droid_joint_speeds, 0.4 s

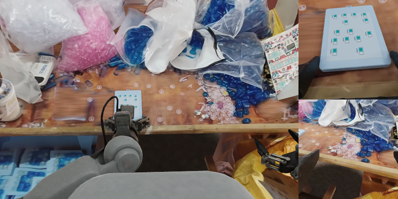R joints -100 61 72 133 40 -31 -25, 424 -329 171, 93 26 -28, 27 -96 1, 100. L joints 24 -62 31 -105 -81 23 -71, 595 68 9, 79 1 -62, 2 -100 0, 96. Camera 7 12 864, 61 -2 -79, -1 -100 1

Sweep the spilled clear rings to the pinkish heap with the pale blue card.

[0.00, 0.00, 0.00, 0.00, 0.00, 0.00, 0.00, 0.00, -0.05, 0.02, -0.05, -0.08, -0.09, 0.07, -0.08, 0.16]
